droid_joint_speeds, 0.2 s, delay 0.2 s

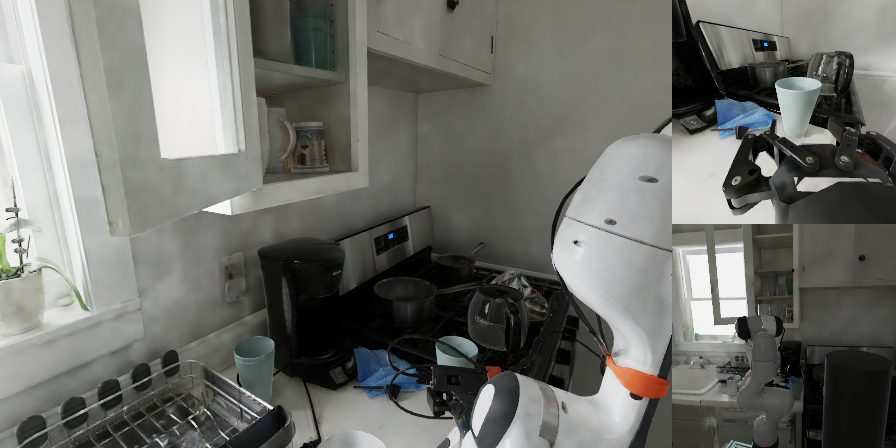R joints 8 1 29 -161 -89 102 -17, 403 5 80, 63 -74 -22, -76 -64 0, 88. Camera 86 621 579, 73 -65 -22, -67 -74 -3

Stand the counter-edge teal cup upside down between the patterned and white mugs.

[-0.17, 0.14, -0.21, 0.08, -0.38, 0.05, 0.00, 0.00]
